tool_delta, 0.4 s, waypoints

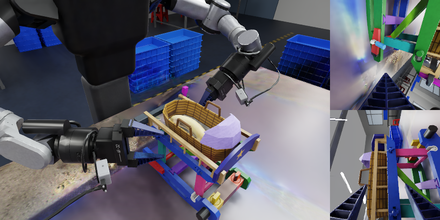R -12 369 341, 100 0 -7, 0 100 0, 80. L 119 420 565, -64 60 -48, -40 -79 -46, 0. Camera 550, 0 60 80, 100 0 0

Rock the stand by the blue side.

R499499501500500500501 L502484508497498498500
